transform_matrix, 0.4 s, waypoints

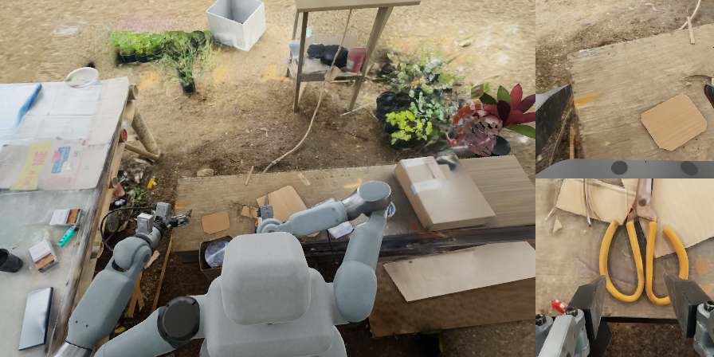R 357 -10 83, 41 5 -91, 3 -100 -5, 49. L 415 314 225, 77 -25 -59, -30 -95 1, 101. Camera -88 -4 1252, 50 -3 -86, -8 -100 -2
right matrix: 0.911 0.029 0.411 0.357 0.008 -0.999 0.054 -0.010 0.412 -0.046 -0.910 0.083; gripper: 0.049
left matrix: 0.568 -0.302 0.765 0.415 -0.168 -0.953 -0.252 0.314 0.805 0.014 -0.592 0.225; gripper: 0.101

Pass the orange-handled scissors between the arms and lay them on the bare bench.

right matrix: 0.905 0.018 0.426 0.364 0.014 -1.000 0.012 -0.020 0.426 -0.005 -0.905 0.082; gripper: 0.048
